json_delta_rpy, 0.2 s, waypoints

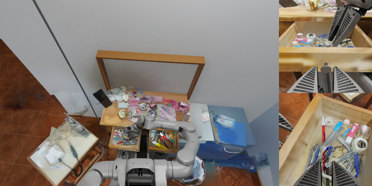R 330 112 -55, -13 40 -91, 95 31 0, 24. L 209 153 -62, 84 -9 -53, -10 -99 0, 35. Camera -130 -16 1334, 56 2 -83, 1 -100 -2

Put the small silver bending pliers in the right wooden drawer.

{"right": {"position": {"x": 1.5, "y": -9.2, "z": 30.2}, "rotation": {"roll": 0.0, "pitch": -0.1, "yaw": -0.1}, "grip": 0.21}, "left": {"rotation": {"roll": 0.0, "pitch": 0.0, "yaw": 0.1}, "grip": 0.30}}
